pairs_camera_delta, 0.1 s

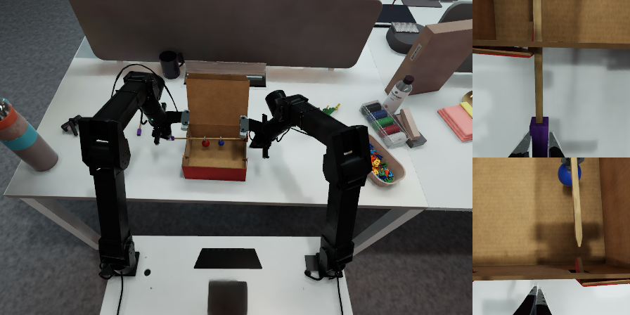R 53 -38 971, -55 44 71, 4 -84 55, 0. L -236 -73 984, 18 54 82, -2 84 -55, 11. Camera 871, 3 -54 -84

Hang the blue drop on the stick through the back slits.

R: position x=+1 y=+0 z=+0 rotation rx=+0.0 ry=+0.3 rz=+0.0 | L: position x=-6 y=+0 z=-2 rotation rx=+0.0 ry=-0.4 rz=+0.7 grip=-11
